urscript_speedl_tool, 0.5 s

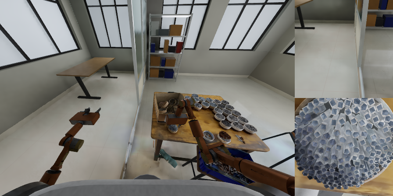R 236 663 402, 1 100 -1, 100 -1 4, 84. L -444 514 474, 2 16 99, 100 1 -2, 84. Base. Camera 719, 0 64 77, 100 0 0

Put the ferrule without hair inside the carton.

speedl(in_tool([0.005, -0.001, -0.053, 0.00, 0.01, 0.00]), a=5) # right
rq_move(0) # right
speedl(in_tool([0.000, 0.000, 0.000, 0.00, 0.00, 0.00]), a=5) # left
rq_move(1) # left
set_base([0.000, 0.000, 0.000])
